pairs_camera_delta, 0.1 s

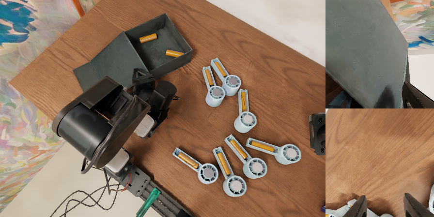R 420 44 565, 28 -20 94, 18 97 15, 38. L -90 -108 714, -41 -71 57, 4 -64 -77, 50. Camera 704, -1 -33 -94

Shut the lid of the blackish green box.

R: position x=+0 y=+0 z=+0 rotation rx=-0.1 ry=-0.1 rz=-0.1 grip=+1 | L: position x=+0 y=-2 z=-10 rotation rx=-0.2 ry=-3.6 rz=+0.8 grip=-7
